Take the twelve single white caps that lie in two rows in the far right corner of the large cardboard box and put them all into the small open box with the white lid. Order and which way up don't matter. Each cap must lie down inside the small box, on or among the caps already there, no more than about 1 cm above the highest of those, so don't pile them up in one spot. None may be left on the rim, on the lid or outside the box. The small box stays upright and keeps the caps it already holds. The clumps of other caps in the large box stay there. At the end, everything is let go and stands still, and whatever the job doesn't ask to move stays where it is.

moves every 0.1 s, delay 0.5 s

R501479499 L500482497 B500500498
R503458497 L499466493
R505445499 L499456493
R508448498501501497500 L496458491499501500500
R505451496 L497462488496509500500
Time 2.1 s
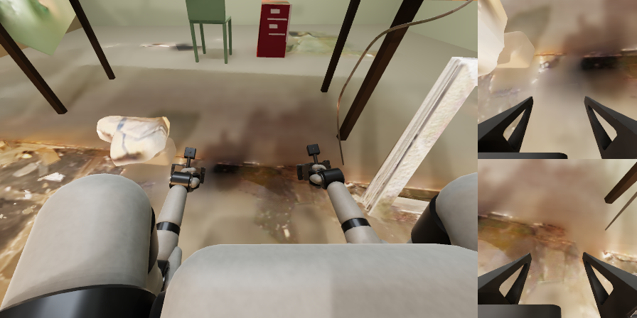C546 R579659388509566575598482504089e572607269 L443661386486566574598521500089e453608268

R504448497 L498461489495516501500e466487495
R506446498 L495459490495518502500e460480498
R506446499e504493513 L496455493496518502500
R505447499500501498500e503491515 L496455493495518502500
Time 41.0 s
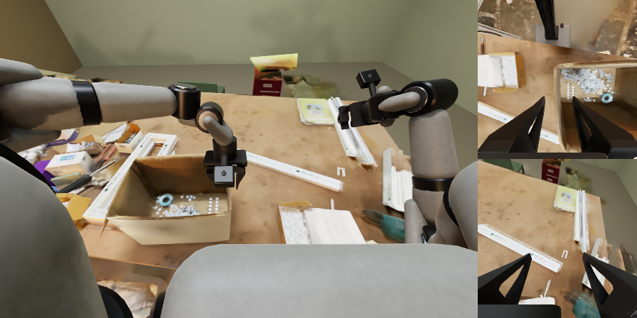C546 R596577377513565575598479501089e598584278 L493599324502596471400501497047e431519289

L491530505499501499500
L494532504
L498532504
L503534502
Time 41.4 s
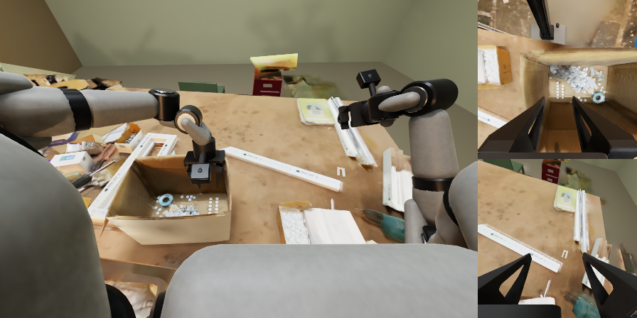C546 R596577377513565575598479501089e598584278 L479606330500595469400499495047e430523289

L506534502
L506534502
L506534502
L507534501
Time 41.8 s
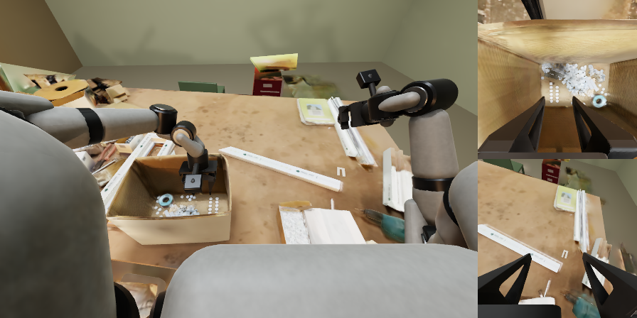C546 R596577377513565575598479501089e598584278 L475620331500595468400498496047e431531291

L507532501
L507527501
L506522502
L505517503
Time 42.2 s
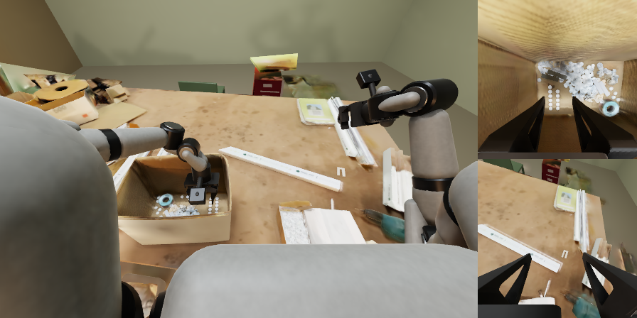C546 R596577377513565575598479501089e598584278 L476635331500595468400499497047e433541294

L504512503
L504509502
L503507503
L502506503
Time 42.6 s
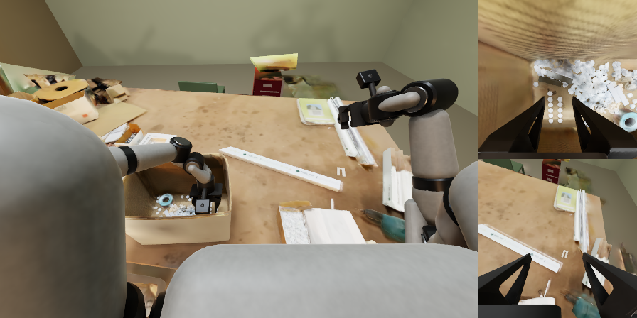C546 R596577377513565575598479501089e598584278 L478647330500595468400499497047e436550295

L502505502
L503505502
L503505503
L502504503
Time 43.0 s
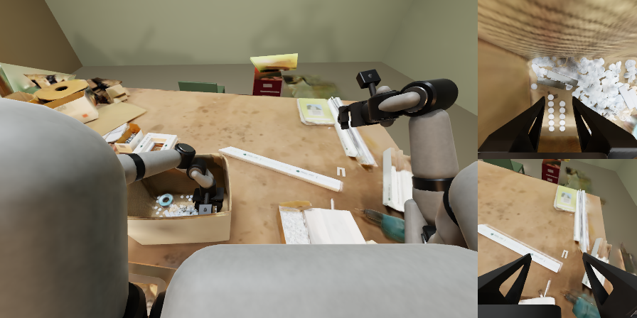C546 R596577377513565575598479501089e598584278 L478653330500595468400499496047e438554296

L502500502
L501498502
L501497503
L501497503
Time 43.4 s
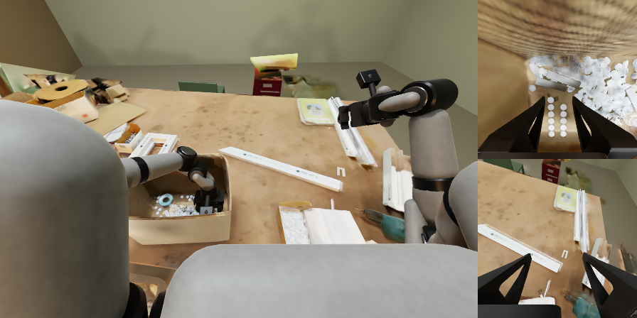C546 R596577377513565575598479501089e598584278 L479656331500595468400499496047e439556296

L501497503
L501497503
L501498502
L501498501
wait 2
L500503501
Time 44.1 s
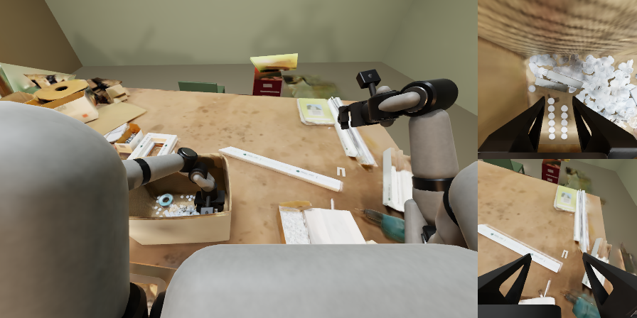C546 R596577377513565575598479501089e598584278 L479656331500595468400499496047e440557296

L500505502
L501508500
L501506498
L501506498
L500507499
L500506499
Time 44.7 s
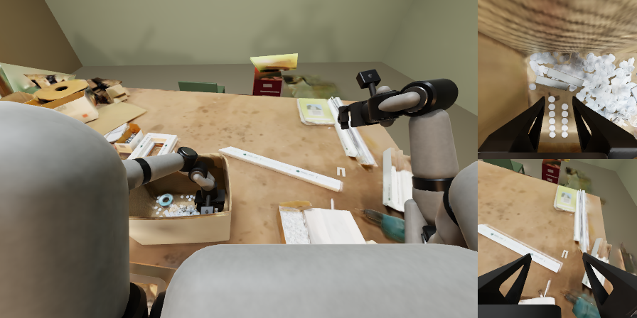C546 R596577377513565575598479501089e598584278 L479657332501595469400499496047e441558296

L501503498499500500495
L501501499499500500495
L500501499500500500490
L499501499500500500490
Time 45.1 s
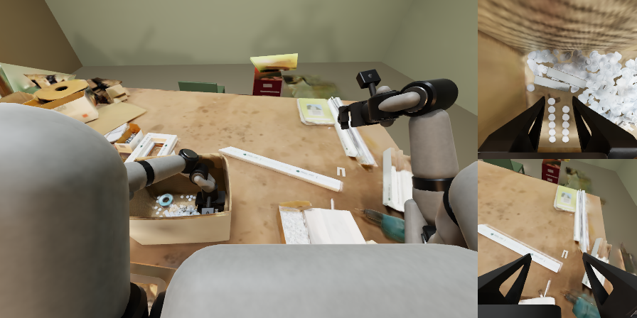C546 R596577377513565575598479501089e598584278 L479660332501595468400499496047e442559297

L499501499500500500490
L501501499500500500490
L501501498500500500490
L501501498500500500490
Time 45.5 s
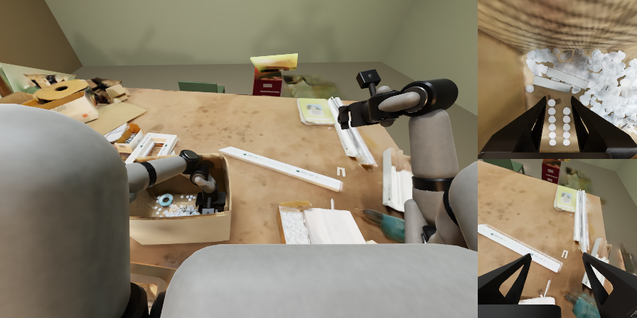C546 R596577377513565575598479501089e598584278 L479660332501595468400500496039e443560297

L501501498500499500490
L501501499500499500490
L501501499500500500492
L501501498499500500493
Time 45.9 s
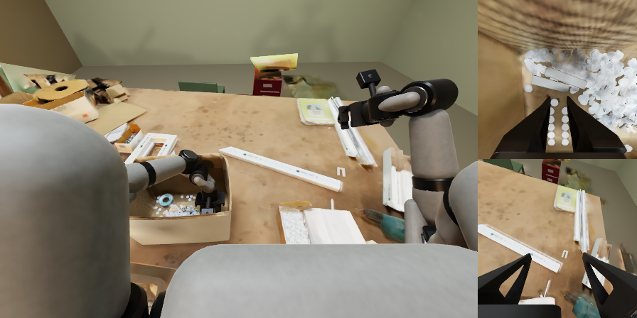C546 R596577377513565575598479501089e598584278 L479660332501595468400500497023e442560297

L502500498499500500494
L503500498500500500495
L503500499500500500495
L502501499500500500505
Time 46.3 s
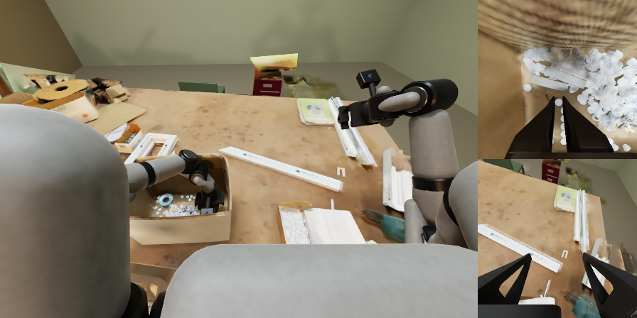C546 R596577377513565575598479501089e598584278 L478660332501595468400499496011e442560297

L502501499
L502500499
L502500499
hold
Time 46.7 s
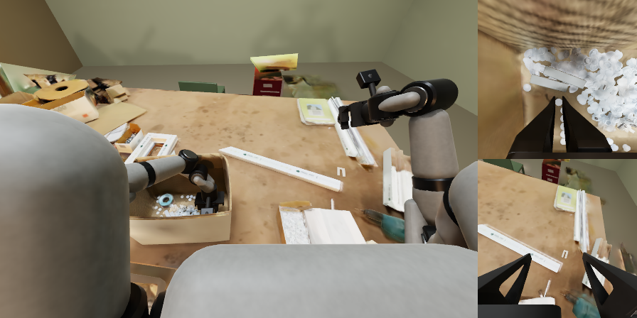C546 R596577377513565575598479501089e598584278 L478660332501595468400499496011e442560297

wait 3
L496483499
L490465499
L485449503
L482443508502499503500
L488442506
L491443503
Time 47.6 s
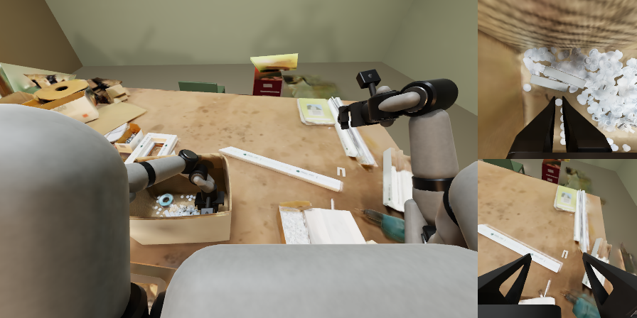C546 R596577377513565575598479501089e598584278 L480659331503594467400501495011e441557296

L491442503
L492442503
L500443501
L507444498
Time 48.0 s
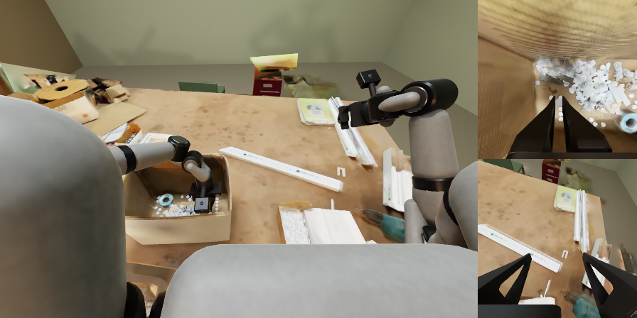C546 R596577377513565575598479501089e598584278 L477638331503594467400502496011e434544294

L520451494503501501500
L529458492504501501500
L532473488503501501500
L530484489
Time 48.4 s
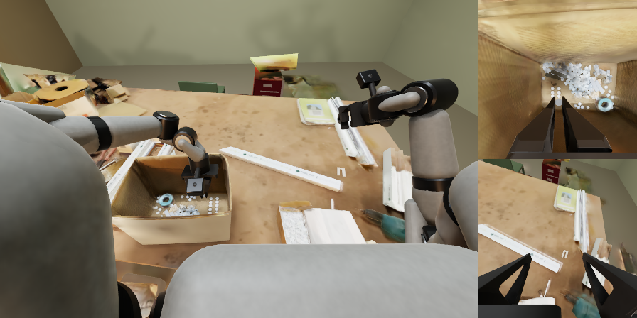C546 R596577377513565575598479501089e598584278 L477616331502594467400501495011e431530291

L530490489502501501500
L533493488
L534495489502501501500
L534497488502501501500
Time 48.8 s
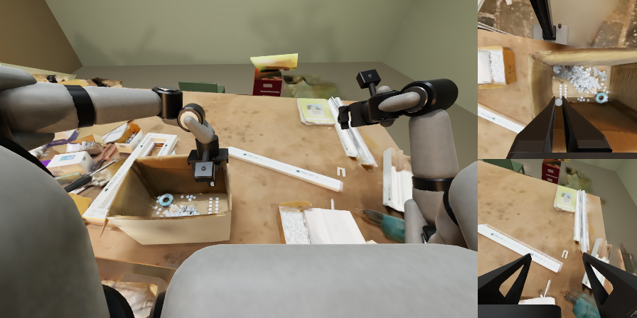C546 R596577377513565575598479501089e598584278 L488600328502596471400501496011e432519289

L534498487502501501500
L534498488503501500500
L535498488503502500500
L534500489502502501500
